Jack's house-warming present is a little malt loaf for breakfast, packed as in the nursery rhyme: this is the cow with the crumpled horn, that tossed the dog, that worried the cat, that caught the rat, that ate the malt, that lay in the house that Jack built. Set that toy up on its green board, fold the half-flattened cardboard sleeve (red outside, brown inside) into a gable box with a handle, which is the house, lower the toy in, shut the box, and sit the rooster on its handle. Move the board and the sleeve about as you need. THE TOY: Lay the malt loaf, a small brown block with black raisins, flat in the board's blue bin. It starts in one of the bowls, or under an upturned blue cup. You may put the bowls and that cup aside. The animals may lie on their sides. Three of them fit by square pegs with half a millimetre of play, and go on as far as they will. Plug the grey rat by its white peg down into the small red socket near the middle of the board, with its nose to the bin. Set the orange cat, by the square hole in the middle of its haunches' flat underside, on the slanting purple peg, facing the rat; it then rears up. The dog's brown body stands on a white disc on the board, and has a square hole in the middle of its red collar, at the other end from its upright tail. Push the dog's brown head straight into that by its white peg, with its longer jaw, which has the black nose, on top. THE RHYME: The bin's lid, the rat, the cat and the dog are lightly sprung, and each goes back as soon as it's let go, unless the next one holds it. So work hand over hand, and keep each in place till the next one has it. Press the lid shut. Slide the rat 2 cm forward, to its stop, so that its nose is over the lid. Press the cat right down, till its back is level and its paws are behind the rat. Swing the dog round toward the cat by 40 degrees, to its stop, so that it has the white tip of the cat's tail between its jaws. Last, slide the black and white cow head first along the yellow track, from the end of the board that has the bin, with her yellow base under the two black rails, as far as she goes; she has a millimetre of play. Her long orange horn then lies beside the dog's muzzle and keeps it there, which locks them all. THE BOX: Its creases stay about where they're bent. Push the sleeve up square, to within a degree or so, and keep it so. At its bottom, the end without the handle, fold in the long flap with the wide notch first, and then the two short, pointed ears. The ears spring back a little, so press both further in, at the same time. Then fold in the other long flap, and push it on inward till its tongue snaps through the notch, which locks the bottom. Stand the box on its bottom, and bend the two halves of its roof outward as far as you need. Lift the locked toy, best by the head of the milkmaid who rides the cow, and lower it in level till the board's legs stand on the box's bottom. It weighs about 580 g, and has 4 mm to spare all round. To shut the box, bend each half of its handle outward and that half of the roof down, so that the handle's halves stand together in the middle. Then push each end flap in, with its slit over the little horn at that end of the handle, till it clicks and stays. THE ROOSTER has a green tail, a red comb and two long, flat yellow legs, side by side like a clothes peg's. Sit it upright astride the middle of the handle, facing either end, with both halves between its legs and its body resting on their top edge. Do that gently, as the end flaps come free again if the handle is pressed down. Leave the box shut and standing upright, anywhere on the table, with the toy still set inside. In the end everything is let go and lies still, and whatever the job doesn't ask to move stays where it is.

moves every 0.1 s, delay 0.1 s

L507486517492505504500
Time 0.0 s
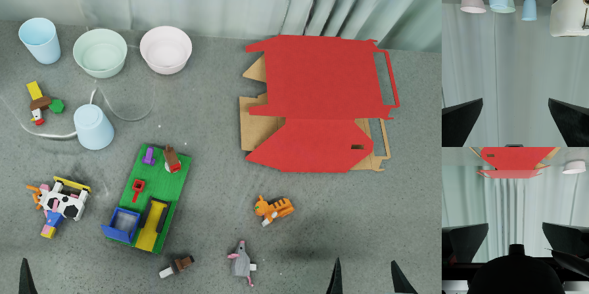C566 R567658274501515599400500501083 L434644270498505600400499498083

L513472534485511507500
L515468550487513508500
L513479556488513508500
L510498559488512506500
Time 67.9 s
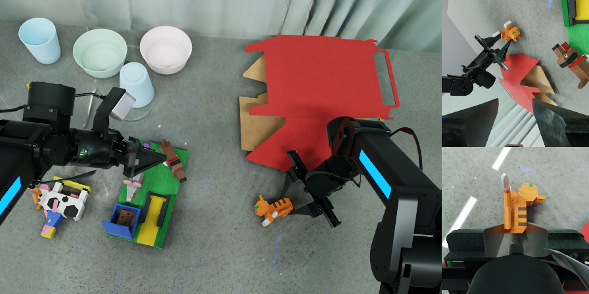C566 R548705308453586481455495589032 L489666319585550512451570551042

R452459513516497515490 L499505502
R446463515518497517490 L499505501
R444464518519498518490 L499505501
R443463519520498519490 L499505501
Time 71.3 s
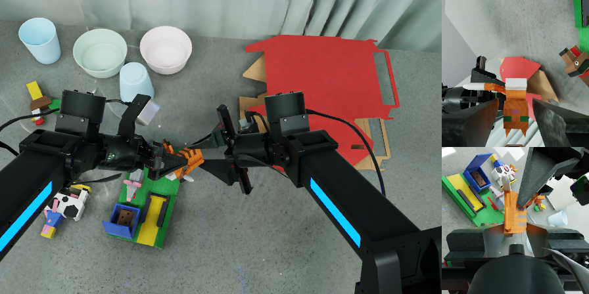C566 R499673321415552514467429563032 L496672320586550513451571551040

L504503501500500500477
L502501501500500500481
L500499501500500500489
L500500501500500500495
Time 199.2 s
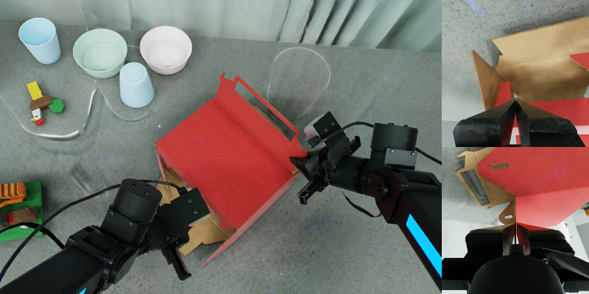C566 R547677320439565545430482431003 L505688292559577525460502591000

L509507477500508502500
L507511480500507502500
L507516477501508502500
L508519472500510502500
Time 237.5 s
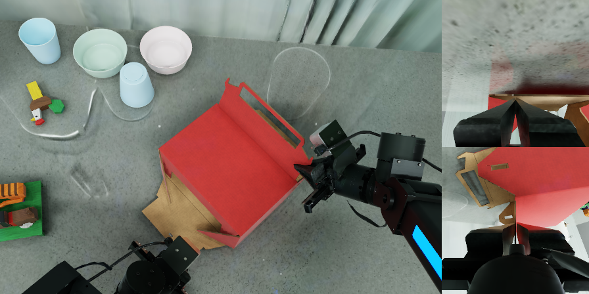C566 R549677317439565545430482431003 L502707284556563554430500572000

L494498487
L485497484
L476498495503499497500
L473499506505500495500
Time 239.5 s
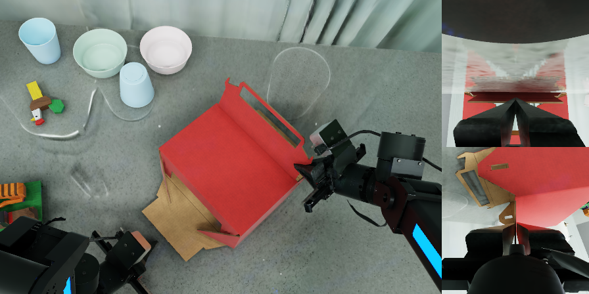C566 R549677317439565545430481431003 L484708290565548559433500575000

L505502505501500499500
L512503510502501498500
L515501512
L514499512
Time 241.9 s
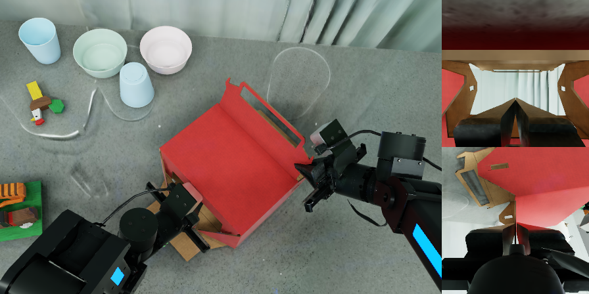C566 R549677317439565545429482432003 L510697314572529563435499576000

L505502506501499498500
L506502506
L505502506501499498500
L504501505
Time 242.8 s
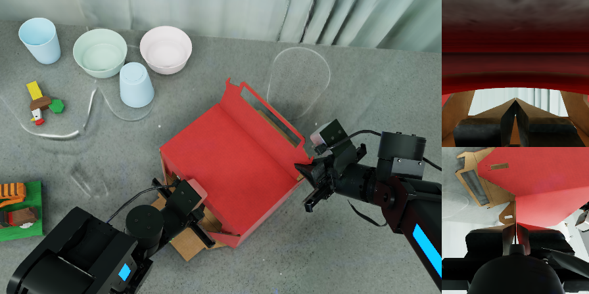C566 R549677317439565545429482432003 L512698316573526563435499576000

L478501480
L476499479
L477494481
L476494478
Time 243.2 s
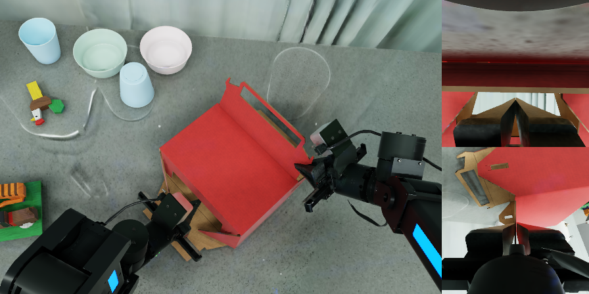C566 R549677317439565545429482432003 L504700308572528564434500575000

L477496481
L477496480500500502500
L475498477498500505500
L477499480497501505500
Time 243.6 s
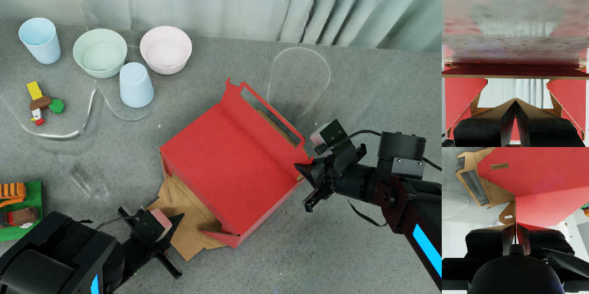C566 R549677317439565545429482432003 L496700301571530564433501574000

L477501480495501507500
L475504476492501510500
L478506478492501510500
L486517486495501506500
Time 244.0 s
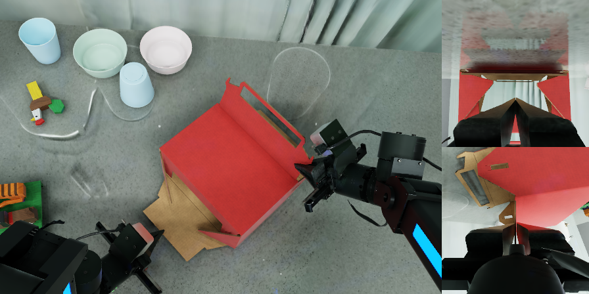C566 R549677317439565545429482432003 L485700291567543561433500574000

L493525491497501504500
L496518495
L498509498
L500507501
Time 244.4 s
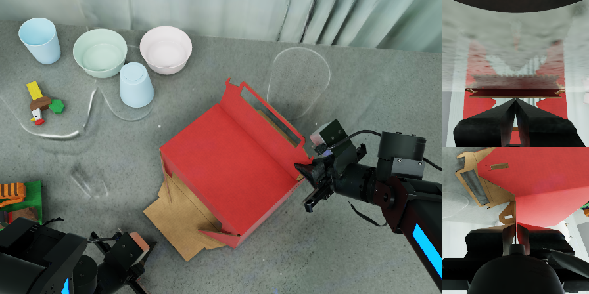C566 R549677317439565545429482432003 L484707290566546559433500574000

L503505502
L506501505
L508500507
L508501507
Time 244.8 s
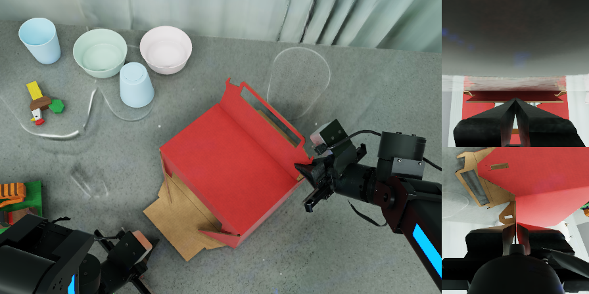C566 R549677317439565545429482432003 L486709292566545559434499575000

L507501506
L504500503
L504500503
L505499504
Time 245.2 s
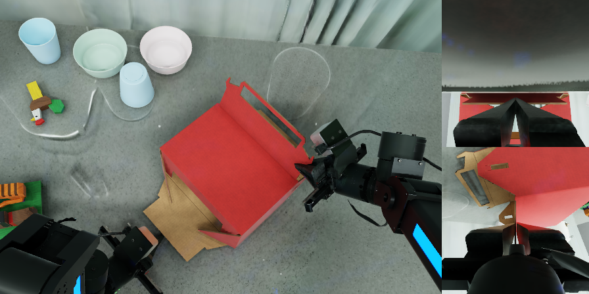C566 R549677317439565546429482432003 L487710293565547559433500574000

L507498506
L508497506
R497500498 L508496505
R497500498 L504496503
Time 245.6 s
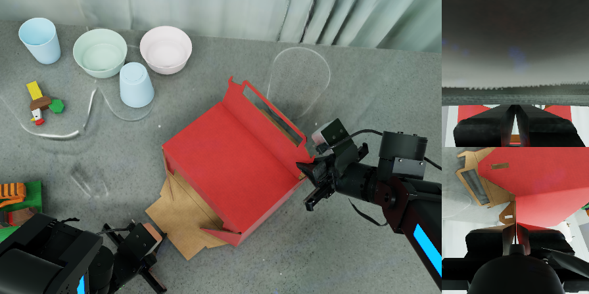C566 R550677318440565546429483432003 L489710295565547559433500574000

R498500499 L502498501
hold
hold
hold
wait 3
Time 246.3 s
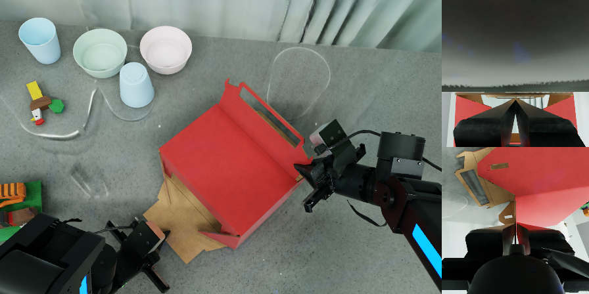C566 R549677317439565545430481431003 L490709296566546559434499575000

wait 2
R500500500 L500502500
R500500499 L501505500
R498497497 L501505499
R497494494 L500503499
R493488490
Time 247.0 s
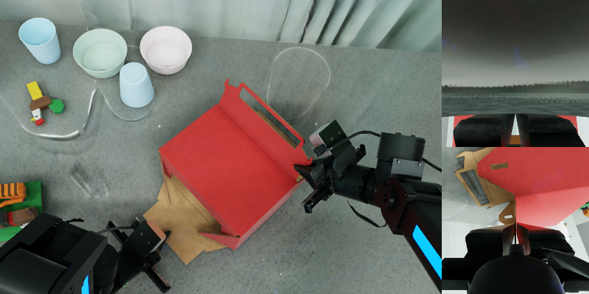C566 R548676316439565545429481432003 L491710296566546559434499575000

R490483487
R489482486
R490484487
R494489492
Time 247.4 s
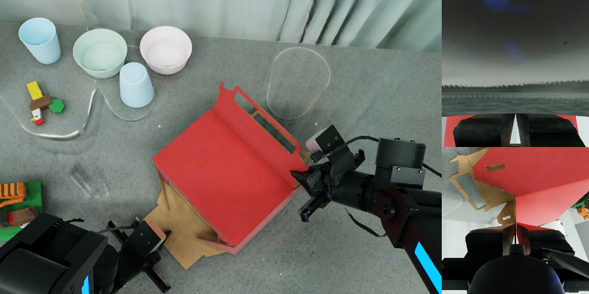C566 R545672311439566545430481432003 L491710296566546559434499575000

R494491494
R495491494
R494490493
R496492495
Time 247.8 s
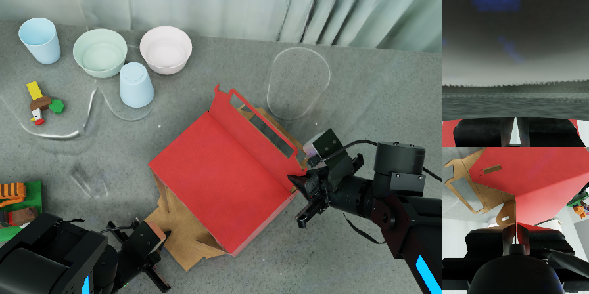C566 R543669308439566545430481432003 L491710296566546559434499575000

R496494496
R496494496
R497494497
R498495498
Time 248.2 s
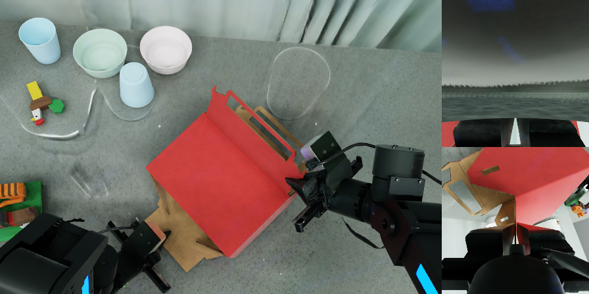C566 R542667307439566545430481432003 L491710296566546559434499575000

R500497500
R498497502
R496497505
R496497504
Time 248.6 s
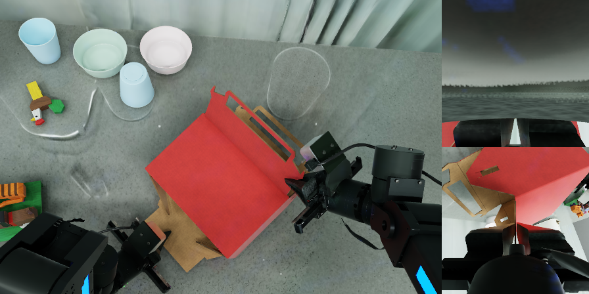C566 R541667306439566545429481432003 L491710296566546559434499575000

R497497503
R498497502
R499496502
R499497502
R499497502
R499497502
R500497501
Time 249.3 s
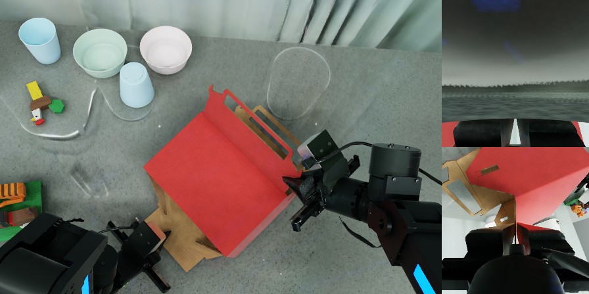C566 R541667307439566545430481432003 L491710296566546559434499575000

R500497501
R500498501
R500498501
R500498501
R500498501
R501499501
R501499501
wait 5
L500502500
R500500499 L501504500
R501500497 L501504500
R503501494 L500503499
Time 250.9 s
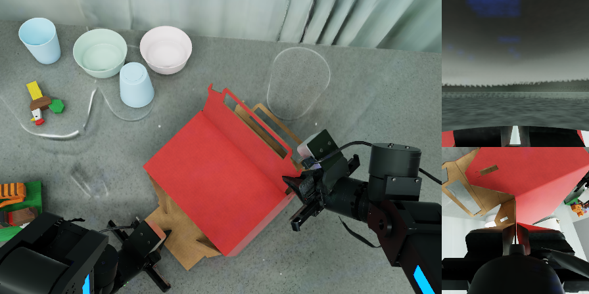C566 R540666307439565545429482431003 L491710296567545560434499575000

R504502493 L499503498
R504502493 L499503498
R502502495 L499503499
R500502496 L498504499
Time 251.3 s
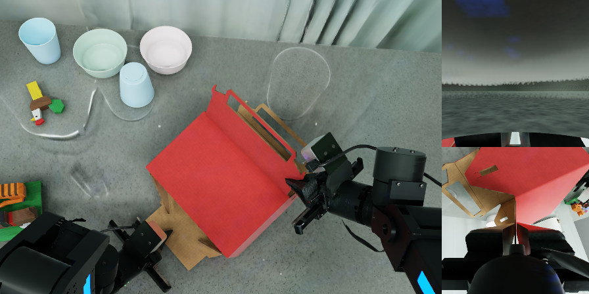C566 R542666306439565546429482432003 L491710296567545559434499575000

R499502496 L498501499
R499502496 L497498499
R500503496 L496489497
R499503497 L496480496
R499502497 L500478496501501499516
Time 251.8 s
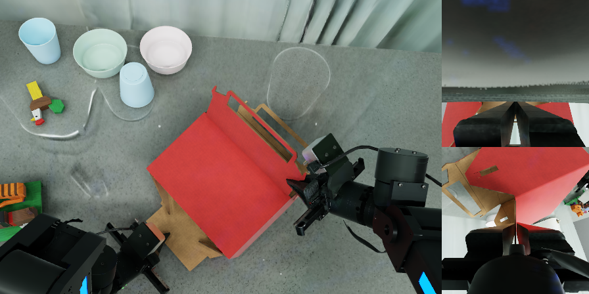C566 R543666306440565546429483432003 L489710293565550558433501574000

R499502498 L505476499503501498516
R503506502 L507478499504501498531
R507509507 L508479499504501498521
R512512512 L507481500503501498526
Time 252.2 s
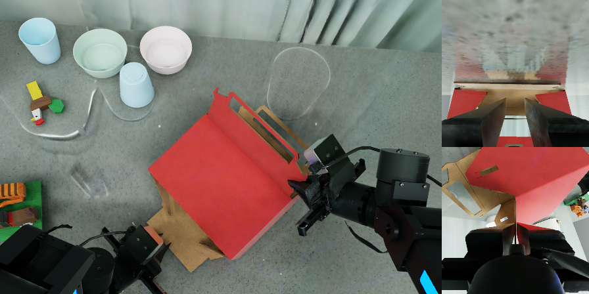C566 R544668306439565545429481432003 L489705291564551557433501574032

R514514515 L507481501503501498517
R514515514 L506485503504501497509
R512515513 L506488504504501497500
R511514512 L506488505504501497500
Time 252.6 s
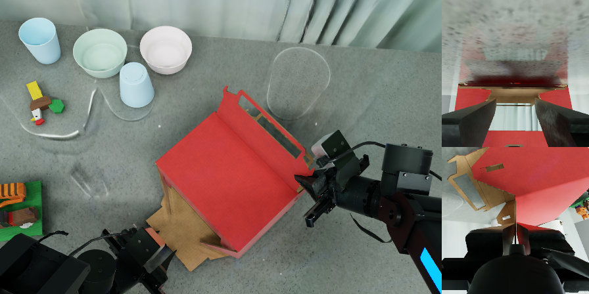C566 R548673310439565545430480432003 L490704290564552557433501574048

R511514511 L505488505504501497500
R508509507 L505488506505501497500
R504504504 L509489509505501497514
R502501503 L511492511504501497514
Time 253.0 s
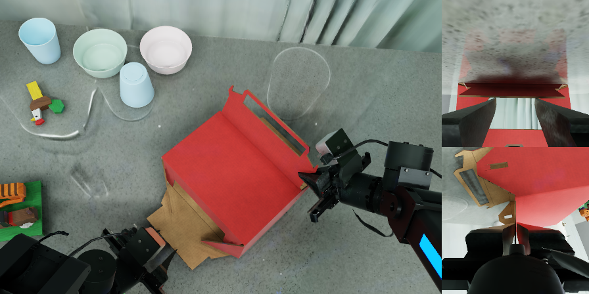C566 R550677313438564545430480432003 L490703290564551558433500574051

R503501503 L509497507502501498509
R503502503 L506501505501501499521
R502502502 L506501505500500500520
R502501502 L507501506500500500512
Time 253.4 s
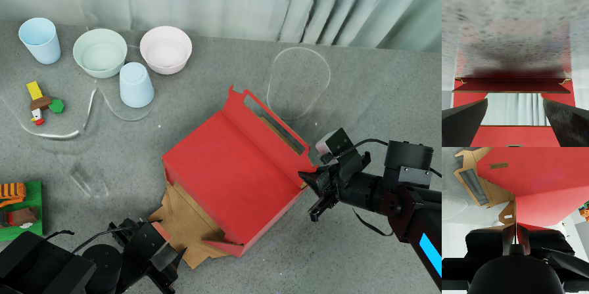C566 R550677313438564545430480431003 L493702293565548558434500575080

R502501502 L507501505
R502501501 L506501505
R502501500 L504501503
R502501500 L502500502
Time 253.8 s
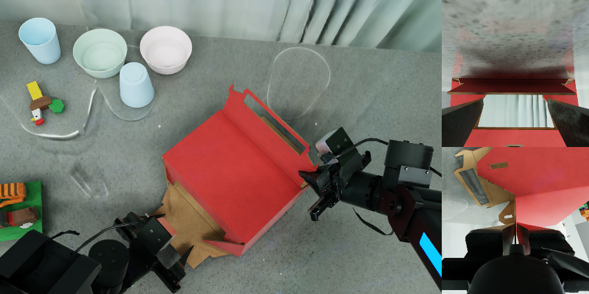C566 R551677313438565545430481431003 L495703295565549558433500575082

R501501500
hold
hold
hold
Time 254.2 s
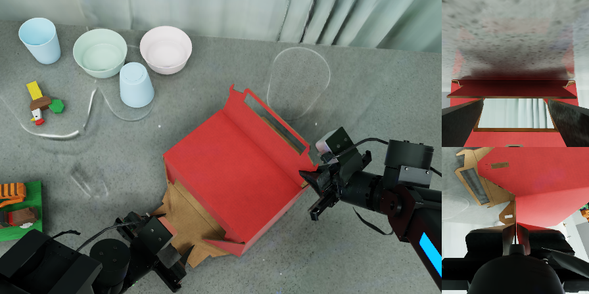C566 R551677314439565545430481431003 L495703295565549558433500575082

hold
L502496496500500499483
L503492492500500499483
L508487487501501501481
L512485484502502503490
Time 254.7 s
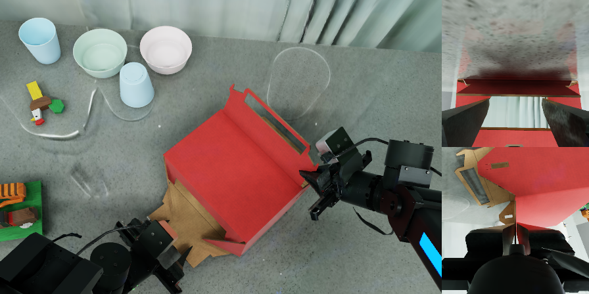C566 R551677314439565546429482432003 L496701292566549557434500575062

L515492480501503506477
L517498479500503509481
L517501480500503510471
L517501480500503510480
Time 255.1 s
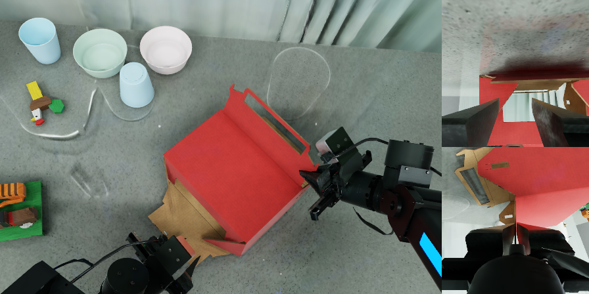C566 R551677314439565546429482432003 L504699284564554554438495578032

L516501480500503511475
L516500481500503510484
L510500489500502507492
L504500495500501504495
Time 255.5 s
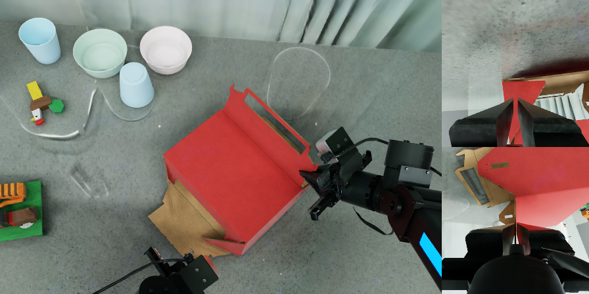C566 R551677314439565546429482432003 L510699277560562551443489581003

L502499498
L502499499
L501500501
L500506503
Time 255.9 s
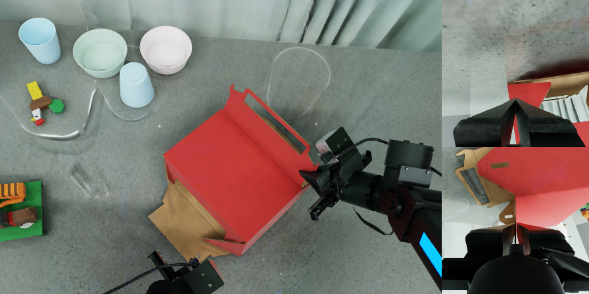C566 R551677314439565546429482432003 L511700276559563550443488581000

L500510504
L500510505
L501503505
L502502504
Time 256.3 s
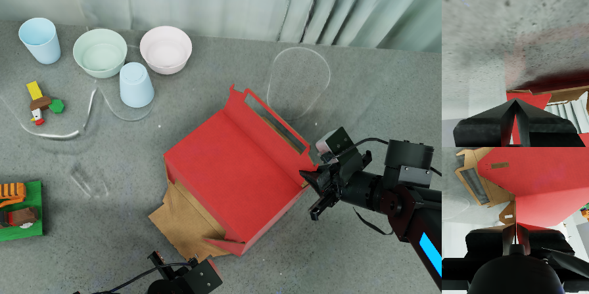C566 R551677314439565546429482432003 L510704277558564551442488581000

L502503503
L501506503
L501505503
L501505503
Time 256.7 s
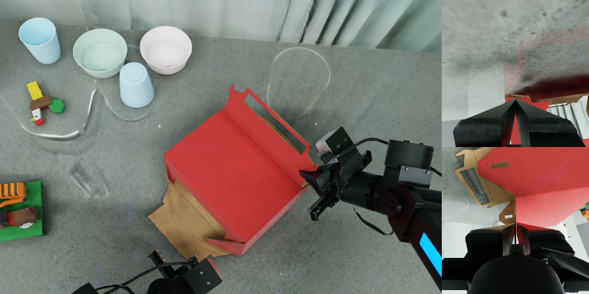C566 R551677314439565545429482432003 L510706277558563551442488581000

L501503502
L501500502
L502498502
L501498502
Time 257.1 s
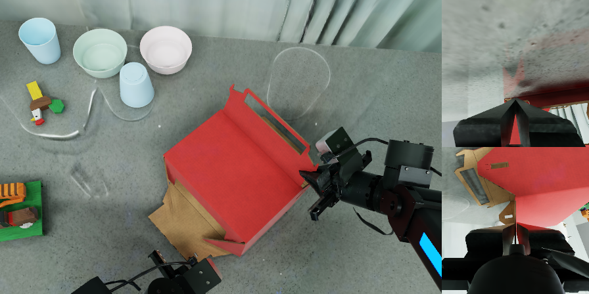C566 R551677314439565545429482432003 L510707278558563551442488581000

L501499501
hold
hold
hold
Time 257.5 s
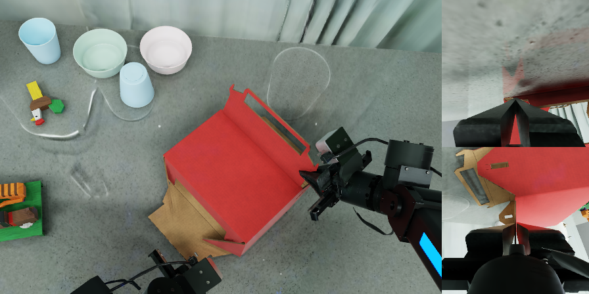C566 R551677314439565545429482432003 L510707278559563551443487581000

hold
L498500502
L495500505
L493500506
L494500506
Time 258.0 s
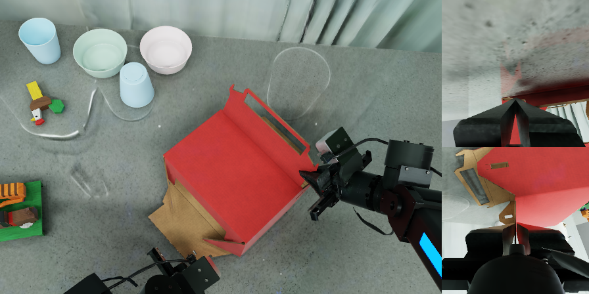C566 R551677314439565545429482432003 L509707280559562551442487581000

L496500504
L496500505
L495500506
L494501507
